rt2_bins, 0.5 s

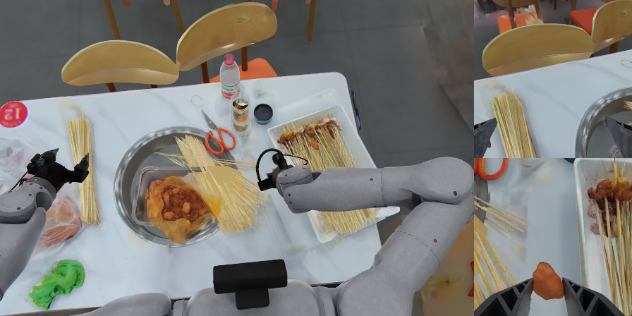R 391 -121 115, 47 7 -88, 25 -97 6, 20. L 457 430 233, 79 -20 -58, -25 -97 -2, 83. Camera 9 17 1285, 35 -2 -94, -10 -100 -1

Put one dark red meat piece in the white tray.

0 139 70 127 128 125 132 205 128 128 128 128 128 128 0
